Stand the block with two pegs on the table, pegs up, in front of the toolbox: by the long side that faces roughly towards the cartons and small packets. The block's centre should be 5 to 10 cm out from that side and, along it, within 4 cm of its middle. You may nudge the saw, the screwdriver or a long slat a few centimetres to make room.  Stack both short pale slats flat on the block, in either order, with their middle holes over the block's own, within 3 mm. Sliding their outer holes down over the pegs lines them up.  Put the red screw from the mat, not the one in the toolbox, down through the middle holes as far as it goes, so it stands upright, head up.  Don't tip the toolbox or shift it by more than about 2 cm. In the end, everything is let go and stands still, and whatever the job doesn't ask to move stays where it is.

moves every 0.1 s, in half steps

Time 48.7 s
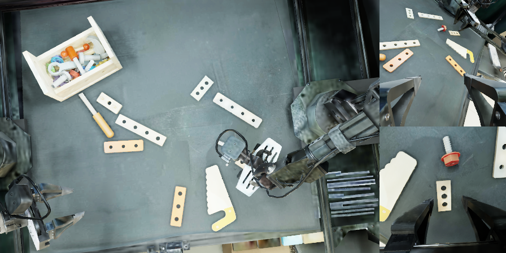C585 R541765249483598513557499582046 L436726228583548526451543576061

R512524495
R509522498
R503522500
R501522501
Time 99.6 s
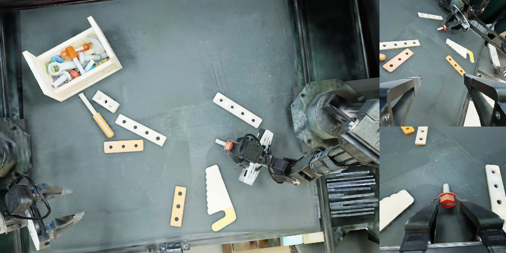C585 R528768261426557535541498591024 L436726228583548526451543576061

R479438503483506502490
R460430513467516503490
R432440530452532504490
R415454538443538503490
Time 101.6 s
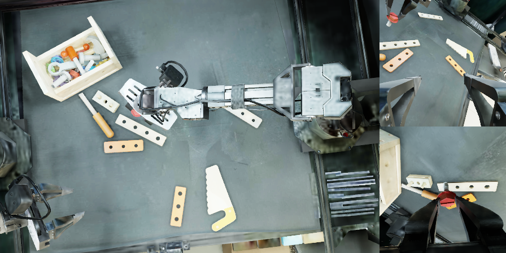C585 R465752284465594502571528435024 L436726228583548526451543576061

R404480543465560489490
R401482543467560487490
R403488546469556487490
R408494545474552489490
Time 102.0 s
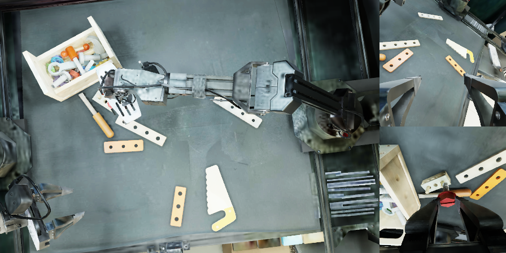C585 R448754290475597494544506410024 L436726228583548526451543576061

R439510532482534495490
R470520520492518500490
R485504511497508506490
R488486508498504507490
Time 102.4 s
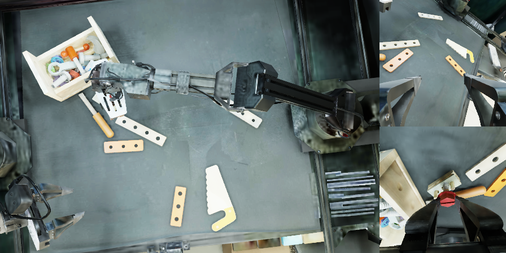C585 R444760293478597491534499406024 L436726228583548526451543576061

R490480507501502507490
R491480508500502506490
R491480508500502506490
R493478507500502506490
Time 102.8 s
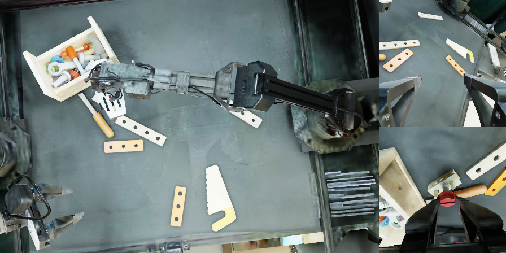C585 R443760293478597491534499406024 L436726228583548526451543576061

R494482508
R494478508500502506490
R495482507
R497484503
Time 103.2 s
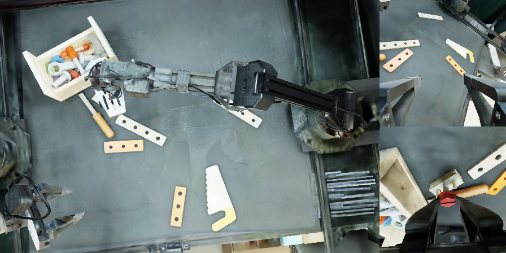C585 R443760294477597491533499406024 L436726228583548526451543576061

R497484500
R499486499
R497488497
R500492500
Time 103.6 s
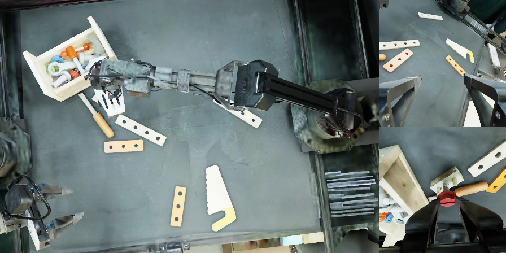C585 R443758294476597491533499406024 L436726228583548526451543576061

hold
hold
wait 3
R500502497
R496500496
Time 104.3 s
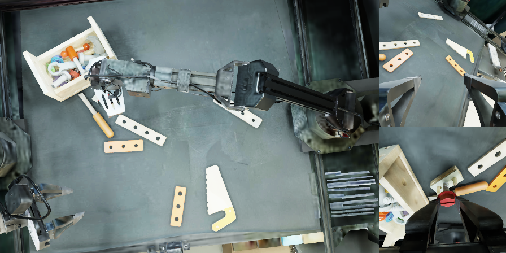C585 R443757294475596491533500406024 L436726228583548526451543576061

R495502494
R495506491
R498516491
R502528493
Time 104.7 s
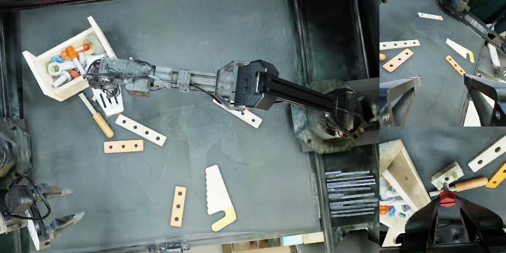C585 R442755294474596491533500406024 L436726228583548526451543576061

R502528493
R503530492
R505530493
R506530492500500494490
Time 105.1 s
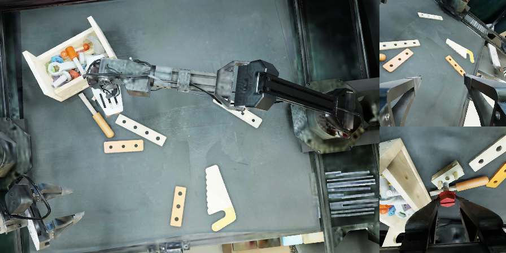C585 R441755294473596491533501405024 L436726228583548526451543576061

R506530492
R506528492500500494490
R503520492
R503518492
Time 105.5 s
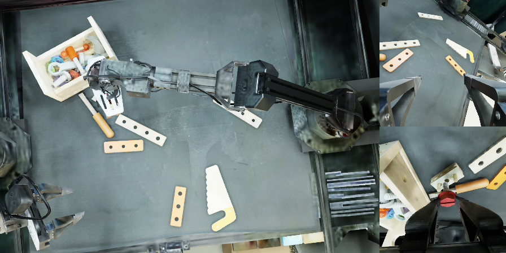C585 R442757294474596491532500405024 L436726228583548526451543576061

R502516493
R503512497
R500506500
hold
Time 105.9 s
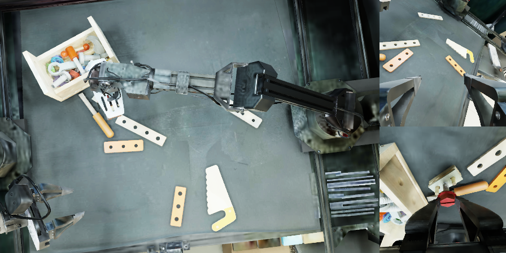C585 R442759293475597491533500405024 L436726228583548526451543576061

hold
R497494503
R499494501
R497494503
R499496501
R499496501
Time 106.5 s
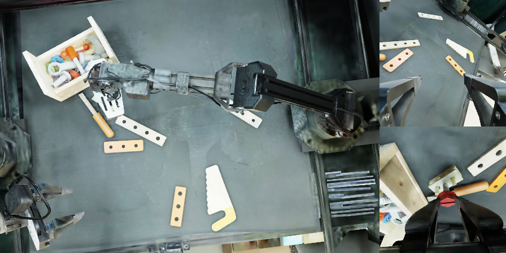C585 R442759293475597491533500405024 L436726228583548526451543576061

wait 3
R499500501
R500504500
R500506503
R499504501
R501510501
R503512500
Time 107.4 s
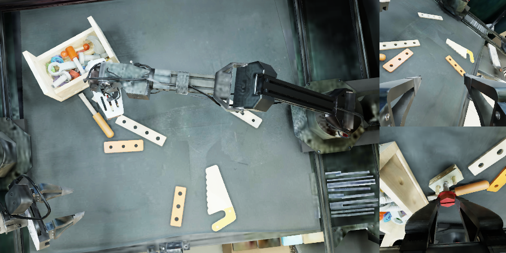C585 R441759293474596492532500405023 L436726228583548526451543576061

R503512500
R504510502
R504508499
R504510499
R504512502
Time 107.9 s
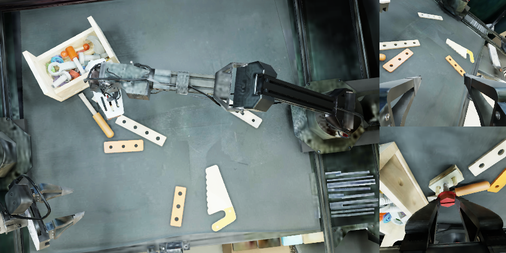C585 R441759293475596492532500405023 L436726228583548526451543576061

R503514500
R501514499
R501520499
R503516500
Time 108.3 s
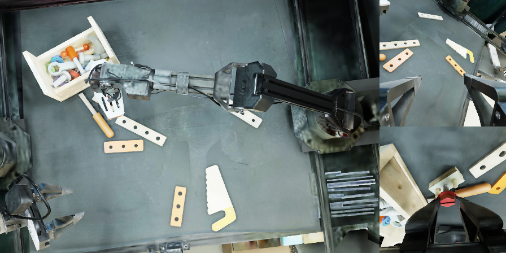C585 R441761293474596492532500405023 L436726228583548526451543576061

R501518501
R501518499
R501514499
R501514499
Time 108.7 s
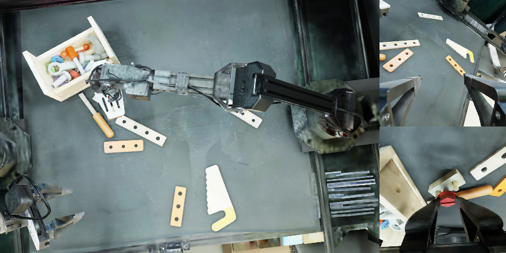C585 R442763293475596492532500405023 L436726228583548526451543576061

R503514500
R501514501
R501516499
R501514501
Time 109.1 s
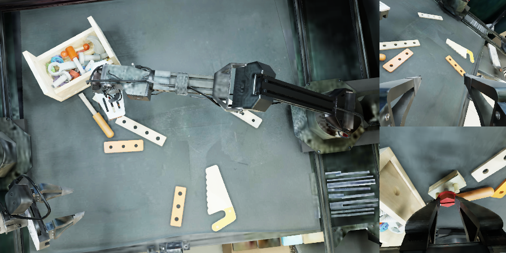C585 R442764293475596492532500405023 L436726228583548526451543576061

R501512499
R501510499
R503510497
R501510499
R500500500
R500500500500500500490
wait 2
R501502501500500500515
R501502501500500500515
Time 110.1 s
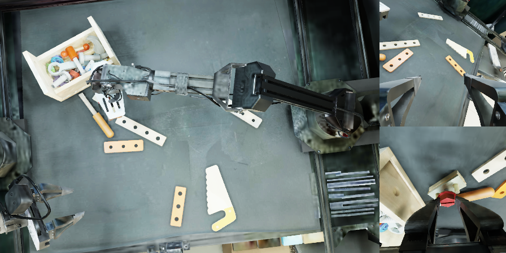C585 R441765293475596492532500405030 L436726228583548526451543576061

R500500500500500500512
hold
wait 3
R501486501
R501474501
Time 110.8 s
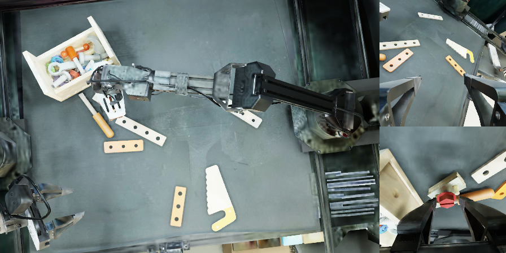C585 R442765293475597492532500405037 L436726228583548526451543576061

R506450503
R504424504
R504408504
R503400506501500507500
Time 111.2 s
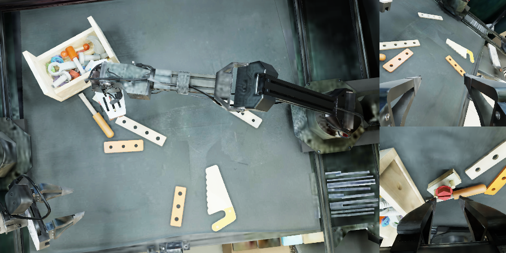C585 R444758293477597491533499406037 L436726228583548526451543576061

R498424507501502507500
R495448507501502507500
R497468508501504504500
R497470508500502506500
